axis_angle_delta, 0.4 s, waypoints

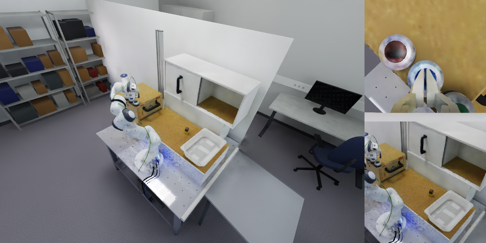R 159 544 262, 25 24 -94, 71 -70 1, 4. Camera -615 -879 1257, 58 48 -66, 67 -74 6

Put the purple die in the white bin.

position: 1.6 -4.3 5.2; rotation: -0.17 0.40 0.90 0.7; gripper: 0.3
